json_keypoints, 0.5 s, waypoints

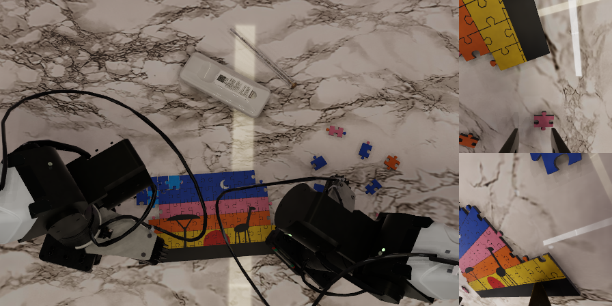R 153 -83 17, 20 44 -88, -54 -70 -47, 0. L 151 171 27, -2 1 -100, -97 23 2, 29. Camera -2 -4 859, 32 -1 -95, 2 -100 2
{"right": {"points": [129.6, -135.7, 121.6, 158.5, -75.8, 21.3, 147.8, -89.7, 11.8]}, "left": {"points": [152.9, 169.7, 147.4, 126.8, 176.2, 27.9, 174.6, 164.9, 27.0]}}

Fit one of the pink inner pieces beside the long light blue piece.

{"right": {"points": [131.3, -139.9, 117.8, 161.6, -85.2, 15.0, 150.5, -99.2, 6.1]}, "left": {"points": [148.0, 173.3, 142.9, 118.8, 180.3, 24.1, 166.6, 168.1, 21.9]}}
